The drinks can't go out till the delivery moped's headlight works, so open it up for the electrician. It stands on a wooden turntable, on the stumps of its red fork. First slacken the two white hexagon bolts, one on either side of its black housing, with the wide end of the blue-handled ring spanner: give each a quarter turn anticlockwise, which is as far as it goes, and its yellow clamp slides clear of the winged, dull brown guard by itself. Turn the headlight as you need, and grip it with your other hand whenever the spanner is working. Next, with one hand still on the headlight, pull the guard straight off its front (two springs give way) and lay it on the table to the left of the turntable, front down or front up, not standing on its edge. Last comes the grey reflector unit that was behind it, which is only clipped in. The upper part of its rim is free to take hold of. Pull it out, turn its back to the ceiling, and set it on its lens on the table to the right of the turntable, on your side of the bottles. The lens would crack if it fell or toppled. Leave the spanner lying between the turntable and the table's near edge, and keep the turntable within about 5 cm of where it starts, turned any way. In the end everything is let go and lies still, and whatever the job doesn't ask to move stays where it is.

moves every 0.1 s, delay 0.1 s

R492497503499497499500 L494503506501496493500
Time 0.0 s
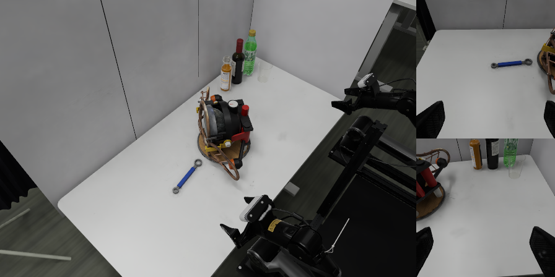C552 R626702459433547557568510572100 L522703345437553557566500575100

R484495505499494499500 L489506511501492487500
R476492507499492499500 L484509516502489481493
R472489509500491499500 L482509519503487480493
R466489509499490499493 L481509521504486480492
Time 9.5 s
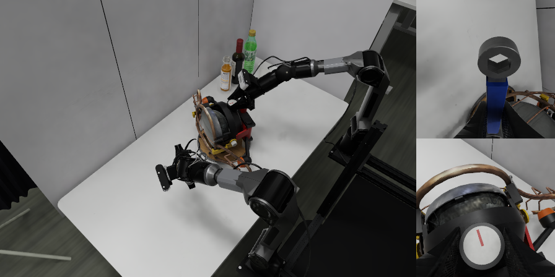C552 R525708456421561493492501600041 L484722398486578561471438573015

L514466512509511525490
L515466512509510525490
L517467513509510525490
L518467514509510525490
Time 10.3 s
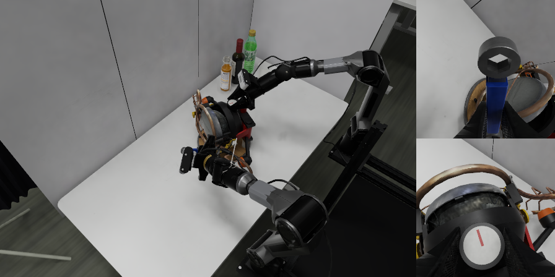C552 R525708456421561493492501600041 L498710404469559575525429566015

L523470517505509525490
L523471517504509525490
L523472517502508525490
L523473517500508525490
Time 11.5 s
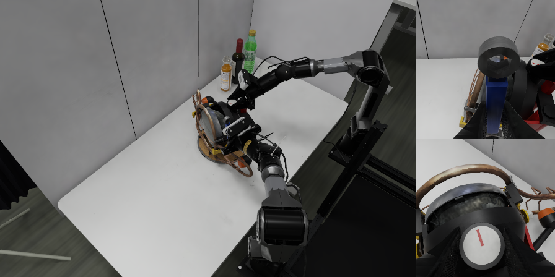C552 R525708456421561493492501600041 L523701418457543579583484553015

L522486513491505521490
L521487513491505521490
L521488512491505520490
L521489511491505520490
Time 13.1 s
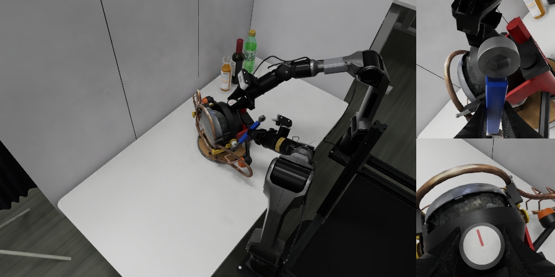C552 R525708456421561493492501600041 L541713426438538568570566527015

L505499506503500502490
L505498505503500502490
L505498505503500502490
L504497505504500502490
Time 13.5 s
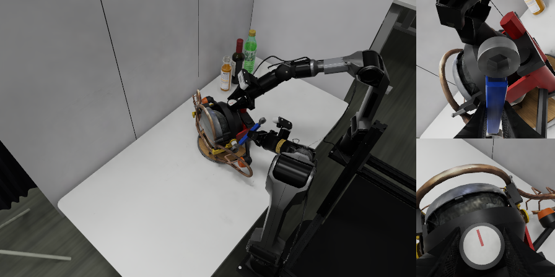C552 R525708456421561493492501600041 L542716426437537568568568526015

L504495505504501501490
L503492505504501500490
L503491504504500500490
L503491504504500500490
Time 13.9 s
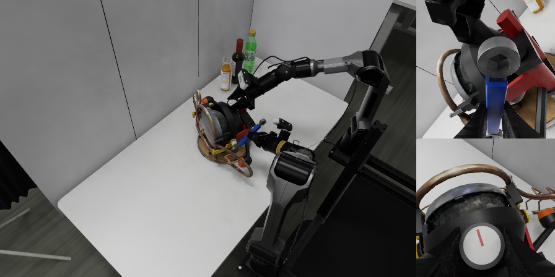C552 R525708456421561493492501600041 L542718426436536568567570526015

L503491504504500499490
L503490504504500499490
L503491504504500499490
L503492504503500499490
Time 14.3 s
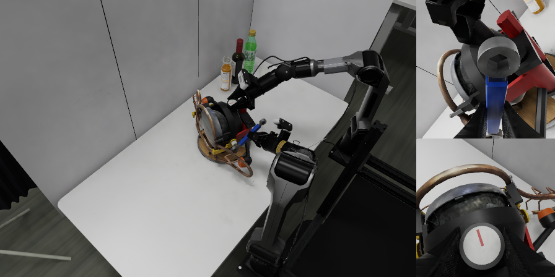C552 R525708456421561493492501600041 L542717427436535568567570526015

L502494503
L501496501
L500498500
hold
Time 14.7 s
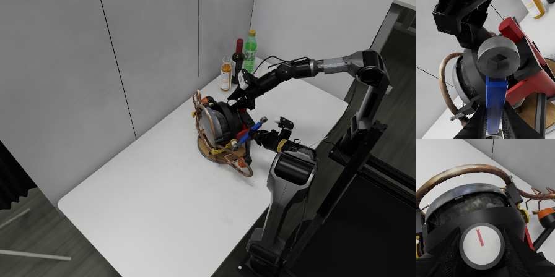C552 R525708456421561493492501600041 L543716428436534569567569528015

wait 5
L502501503501500500490
L504503507501499500490
L504503506
L503504504
L500504504
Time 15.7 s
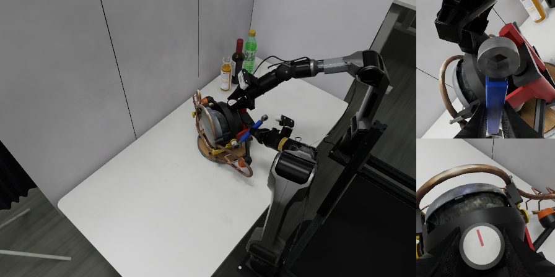C552 R525708456421561493492501600041 L544715429436533569567568529015

L498504506
L498505505
L496505506
L495505508
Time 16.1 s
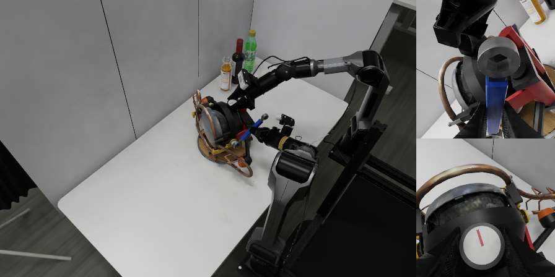C552 R525708456421561493492501600041 L544715430436533569567568530015

L496505507
L496505510500500500490
L495505512
L495505511
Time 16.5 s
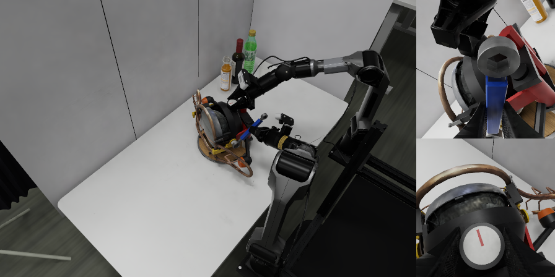C552 R525708456421561493492501600041 L543715431435533569567568530015

L497504509
L499502507
L499501505
L499501504
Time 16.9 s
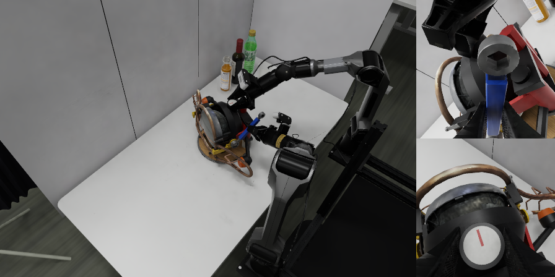C552 R525708456421561493492501600041 L542716433435534568567568531015

L500501504
L500501503
hold
hold
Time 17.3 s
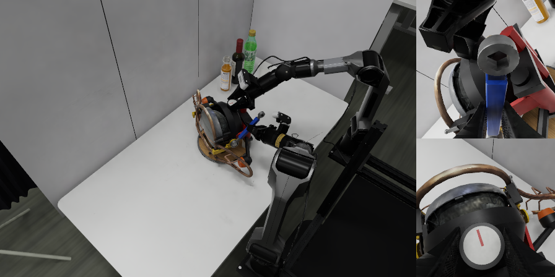C552 R525708456421561493492501600041 L542716434435533569567568530015

hold
hold
L497498498502500495490
L494495497504500490490
L491493495506500484490
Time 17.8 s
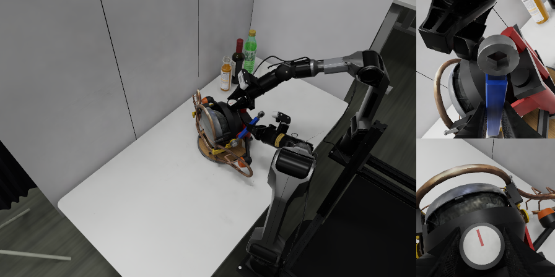C552 R525708456421561493492501600041 L541716434436534569568566531015

L489493493508501481490
L488493492509501480490
L488493491510500479490
L487493490510499477490
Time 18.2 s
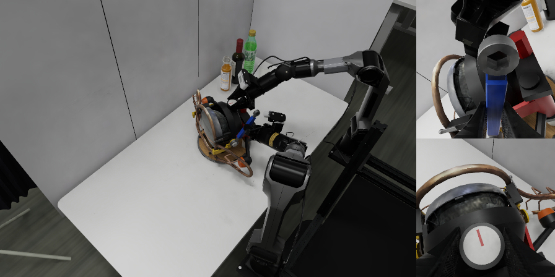C552 R525708456421561493492501600041 L539714433444539573579552533015

L486494490510499476490
L485496490510499476490
L485497490510499476490
L485499490510499476490
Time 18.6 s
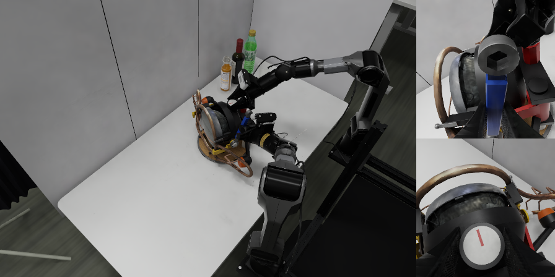C552 R525708456421561493492501600041 L535712430454543577588529537015

L485500490510499476490
L485501490509499476490
L485502490509499477490
L486504490509499477490
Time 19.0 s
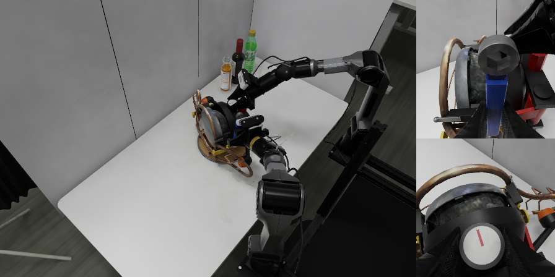C552 R525708456421561493492501600041 L530711428464545582592503538015

L486505490509499477490
L487506491508499479490
L488507492507499480490
L490507493506499481490
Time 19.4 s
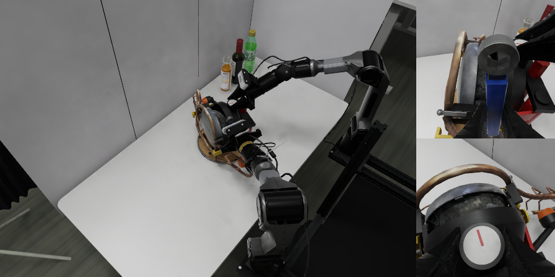C552 R525708456421561493492501600041 L526711425474543587591479537015

L490508493505499482490
L490509492506499481490
L489511492507499480490
L489512492508499478490
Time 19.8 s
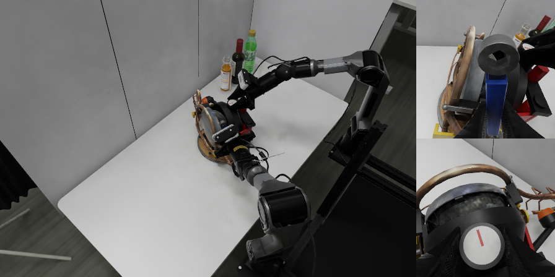C552 R525708456421561493492501600041 L522712423482541590586462534015

L489513492508499477490
L489515492508499477490
L489516492508499477490
L490517493508499476490
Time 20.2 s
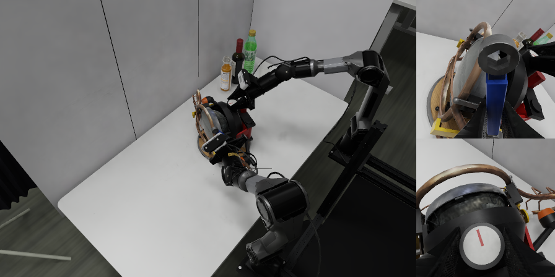C552 R525708456421561493492501600041 L519715421491535593575441530015

L491517494508499477490
L494514495505499483490
L496513496504499485490
L496513496504499486490
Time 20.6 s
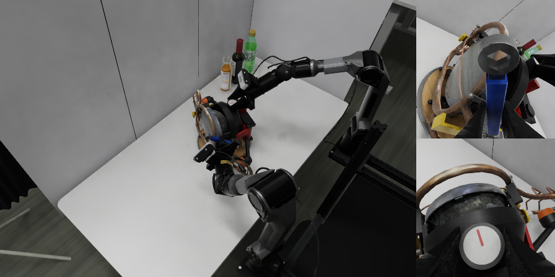C552 R525708456421561493492501600041 L516717420497528596562426524015

L496514496504499485490
L497512496503499487490
L497512497503499488490
L497513497503499487490
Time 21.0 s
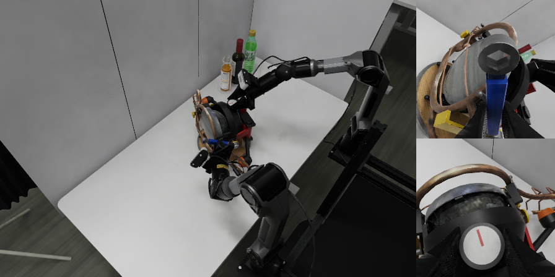C552 R525708456421561493492501600041 L514719419500524597553418520015

L497514497503499486490
L498513497502498487490
L500500500500500500490
L500500500500500500490
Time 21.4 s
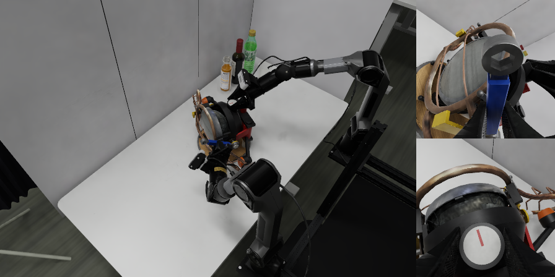C552 R525708456421561493492501600041 L514720419504518598551415514015

hold
hold
L499502500
L499502501
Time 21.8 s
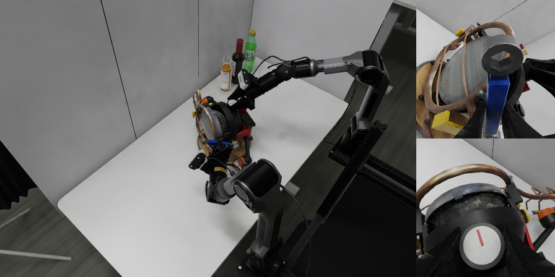C552 R525708456421561493492501600041 L514720419504519598552415514015

L501499500496497503490
L503496499493496507490
L507494498489494512490
L509492496488494514490
L512490490489495515490
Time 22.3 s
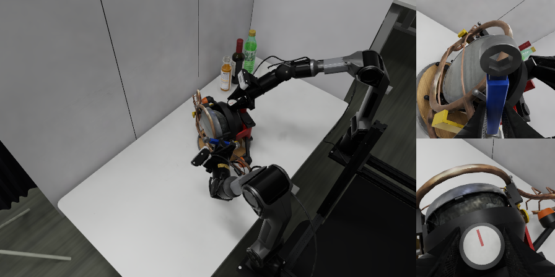C552 R525708456421561493492501600041 L516718419500527596559422522015

L513489484491496514490
L514480486492497516490
L514470491492497518490
L514469495494498518490
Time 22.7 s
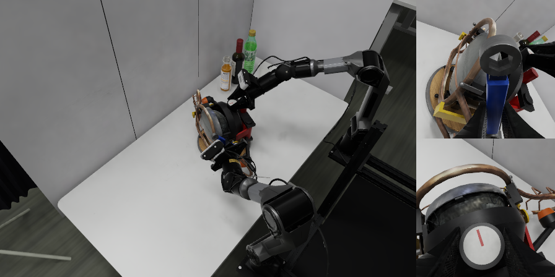C552 R525708456421561493492501600041 L521713415492536593573438531015

L513469496496499518490
L513480496500499515490
L512489496502500512490
L511495496503499511490
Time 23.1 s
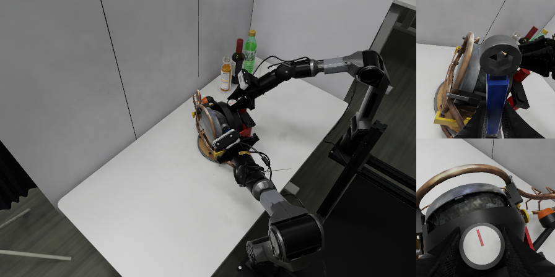C552 R525708456421561493492501600041 L525704415484537592584456532015

L512498495503498510490
L514493494503498512490
L514489493504497512490
R499500500500495500490 L513487491502496512490
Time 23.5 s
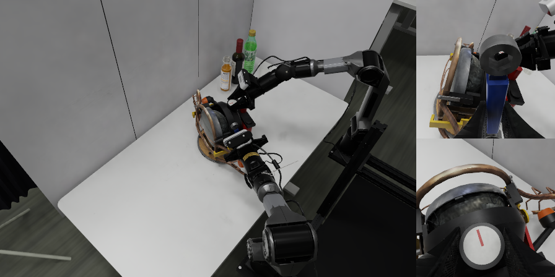C552 R525708456421561493492501600041 L531702414482532593590467529015

R499500501500490500490 L511488490499495512490
R499500501500490500490 L505494491498495508490
R498500501500486500490 L499497494498496504490
R498500502500482500490 L497499496500497500490
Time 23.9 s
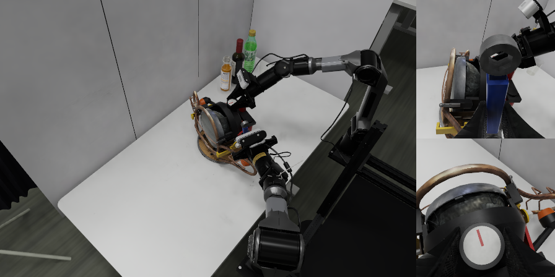C552 R525708456423562485482501598041 L536699412476530592593479531015

R497500502500478500490 L498499497
R497500502499476501490 L498499498
R496500502499476501490 L498499498
R496500501499476501490 L499500498
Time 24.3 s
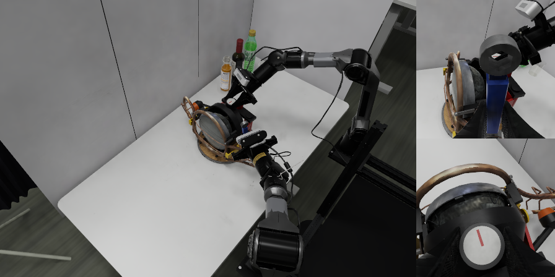C552 R524708456429562466458501591041 L535698412475529592592479532015

R496500501499479500490
R497500501498482500490
R498500501498490500521
R498501501498496500521
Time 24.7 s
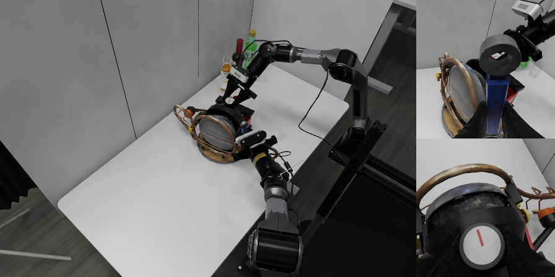C552 R522708457440562450437501578044 L535698412474529592592478533015

R499501501498500500515
R503500500
R504500500
R504500500
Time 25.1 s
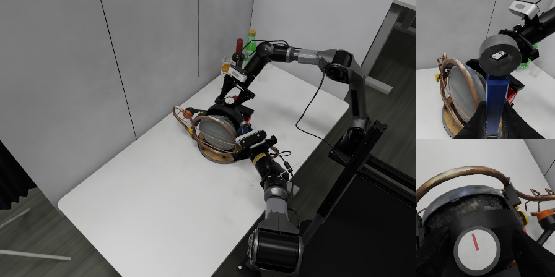C552 R521708457440561448436502577061 L535698412474529592592478533015

R504500500
R503499500499505499500
R502498501499510499500
R501496502499516499500
R499495503499521500500
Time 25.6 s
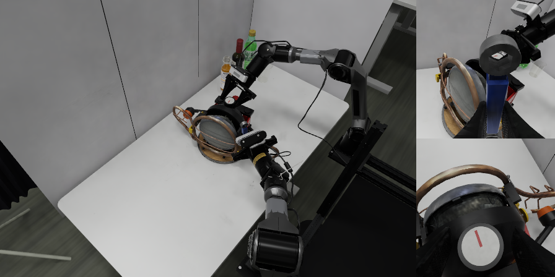C552 R522708457438561451440503580061 L535698412474529592592478533015

R499495502500523500500
R498496503500524500500
R499497504501524500500
R500498504501524500500
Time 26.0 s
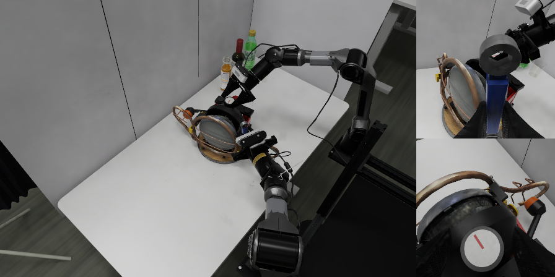C552 R522706457427560467462504592061 L535698412474529592592478533015

R500499504501524500500
R500498505501524500500
R500498505501524500500
R501498505501523500500
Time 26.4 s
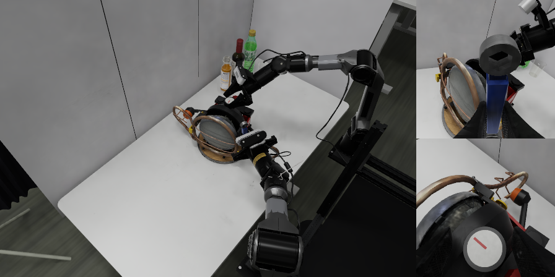C552 R522706458422561487487504599061 L535698412474529592592478533015

R501499505502520501500
R501498505502518501500
R500498505502517502500
R500497504502516502500
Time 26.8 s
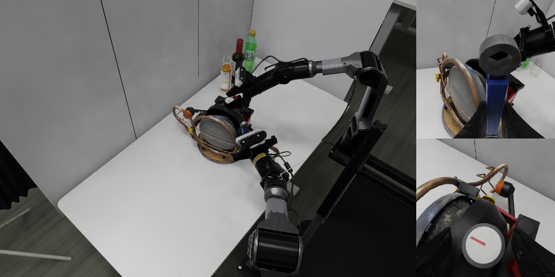C552 R523707459422563506510503599061 L535698412474529592592478533015

R500496503502517502500
R500496503501517502500
R501498503501520501500
R501498504502522501500
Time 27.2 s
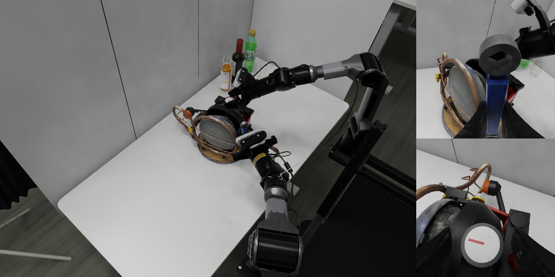C552 R523706460424562521529502596061 L535698412474529592592478533015

R499499504502520501500
R499499505502518501500
R499498504502511501500
R499498503502506500500
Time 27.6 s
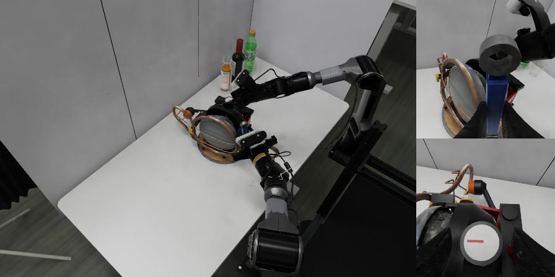C552 R524707460431562537549502587061 L535698412474529592592478533015

R498497502502502500500
R498497502
R498497501
R498498501
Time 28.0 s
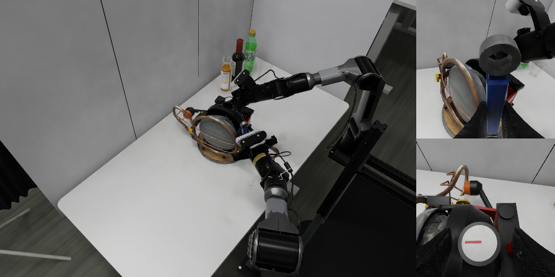C552 R524707461432562540552502585061 L535698412474529592592478533015

R498498501
hold
hold
hold
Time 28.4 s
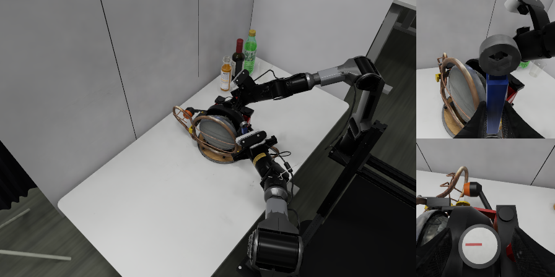C552 R524706461432561541552501586061 L535698412474529592592478533015

hold
hold
R499501498500500500488
R498501497500500500488
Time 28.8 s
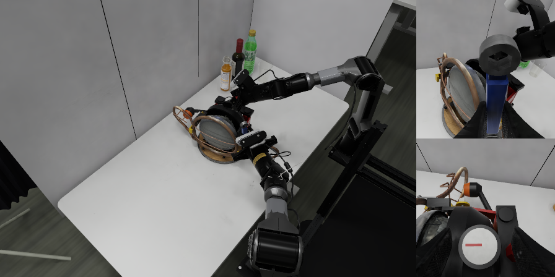C552 R523706461432561541552501586058 L535698412474529592592478533015

R499501498500500500469
R499500499500500501475
R499500499500500501484
R500500499500500501484
